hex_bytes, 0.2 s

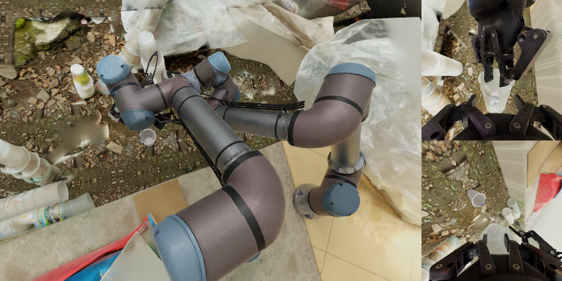R -83 833 373, -76 57 -32, -14 -62 -77, 42. L -120 842 358, 13 99 8, 36 2 -93, 87. Camera 1125, 16 95 28, 99 -16 0

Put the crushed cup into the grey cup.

8FA7936AB94E91C8010F17FF7FC6AF80080080000F
